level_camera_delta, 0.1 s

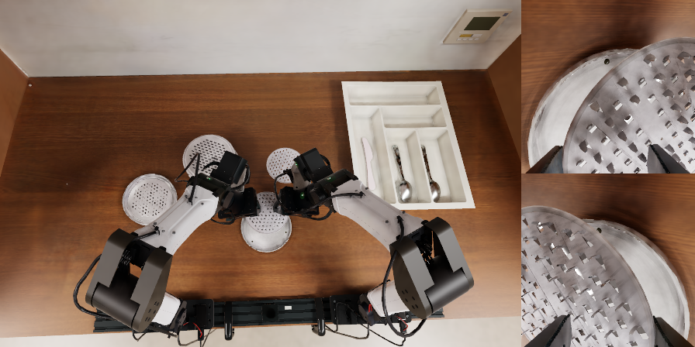R 76 857 226, -48 87 -2, 87 48 3, 41. L -9 857 222, 44 90 2, 90 -44 6, 42. Camera 931, 2 93 36, 100 -2 0

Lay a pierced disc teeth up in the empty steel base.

R496509490497500503499 L503504490499501496499
